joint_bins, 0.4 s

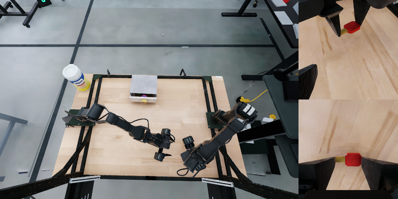R joints 47 105 65 -50 1 26, -223 -248 39, 0 0 -100, -93 -35 0, 45. L joints -18 130 86 14 -2 0, -198 -121 83, -26 -82 -51, -95 30 0, 79. Camera -243 14 920, 40 1 -92, 2 -100 0

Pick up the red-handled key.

128 126 128 127 128 128 0 128 128 128 128 128 128 244
